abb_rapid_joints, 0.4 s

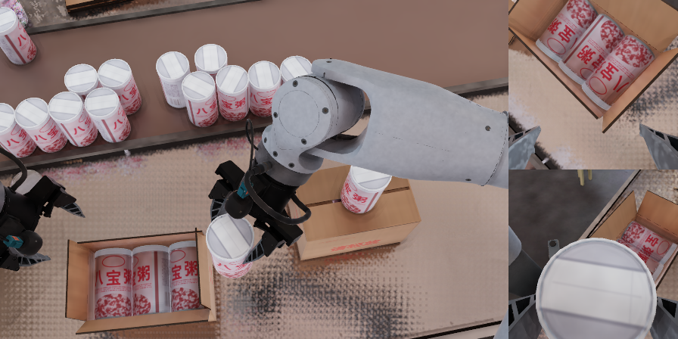R joints 20 -50 -13 -104 58 21 69, 292 28 317, -33 52 -79, 85 53 -1, 63. L joints -43 -20 46 -97 -27 -36 -78, 371 283 255, -5 -36 -93, -60 75 -26, 81. Camera 91 34 1060, 38 -7 -92, -19 -98 0
T_ROB_R: MoveAbsJ [19.6,-49.9,-12.6,-103.6,57.6,20.8,68.8], vmax, fine, tool0;
T_ROB_R: g_MoveTo 62.8;
T_ROB_L: MoveAbsJ [-43.0,-19.6,45.6,-96.6,-27.0,-36.0,-77.8], vmax, fine, tool0;
T_ROB_L: g_MoveTo 81.1;

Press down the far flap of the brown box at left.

T_ROB_R: MoveAbsJ [18.7,-49.8,-13.3,-104.1,57.0,19.8,67.4], vmax, fine, tool0;
T_ROB_R: g_MoveTo 21.7;
T_ROB_L: MoveAbsJ [-41.6,-19.9,46.0,-96.6,-24.9,-36.6,-75.7], vmax, fine, tool0;
T_ROB_L: g_MoveTo 82.2;
